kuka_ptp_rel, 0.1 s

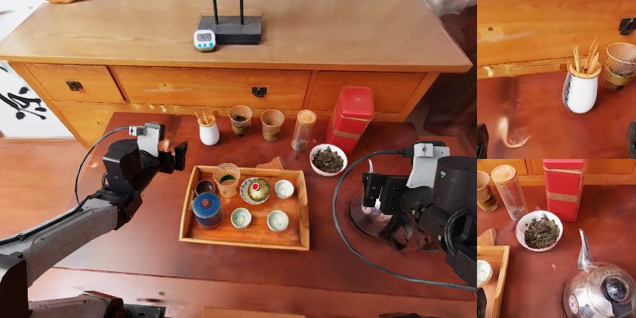R joints 12 50 57 -43 10 7, 280 -281 251, 81 0 -58, 0 -100 1, 97. L joints -9 82 37 26 1 0, 423 239 158, 93 -17 -32, -18 -98 1, 97. Camera 13 -1 698, 56 6 -83, 6 -100 -3

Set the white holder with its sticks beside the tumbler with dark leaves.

R: GRIP(97.9)
L: PTP_REL {A1 1.28, A2 -3.82, A3 0.62, A4 -6.42, A5 0.51, A6 0.18}
L: GRIP(97.8)
